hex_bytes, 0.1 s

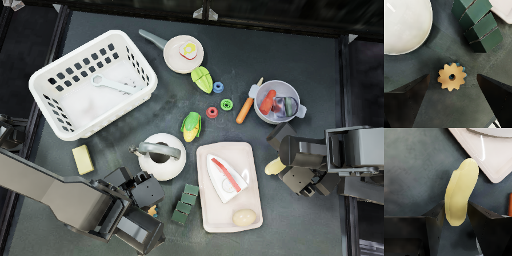R 254 671 104, -18 98 11, -71 -20 67, 29. L -102 670 -17, 24 97 -2, 53 -15 -84, 76. Camera 712, 2 96 27, 100 -2 0

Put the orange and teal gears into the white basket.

7F87F880C8377C57BAD1D7EA8088318917587DA1CD
